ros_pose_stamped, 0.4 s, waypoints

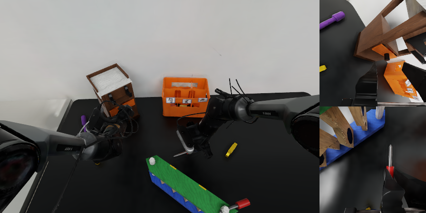R 317 -55 39, -10 32 -94, 94 33 1, 16. L 419 195 129, 87 1 -50, 42 -57 71, 67. Camera 27 36 628, 65 3 -76, -1 -100 -4
right_pose: {position: {x: 0.3172, y: -0.0554, z: 0.0392}, orientation: {x: -0.569, y: -0.805, z: -0.102, w: 0.136}}
right_gripper: {position: 0.0158}
left_pose: {position: {x: 0.4190, y: 0.1952, z: 0.1287}, orientation: {x: 0.766, y: 0.403, z: 0.448, w: 0.226}}
left_gripper: {position: 0.0672}

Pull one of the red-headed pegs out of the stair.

right_pose: {position: {x: 0.3190, y: -0.0565, z: 0.0217}, orientation: {x: -0.571, y: -0.804, z: -0.100, w: 0.135}}
right_gripper: {position: 0.0119}
left_pose: {position: {x: 0.4189, y: 0.1953, z: 0.1287}, orientation: {x: 0.765, y: 0.403, z: 0.448, w: 0.226}}
left_gripper: {position: 0.0682}
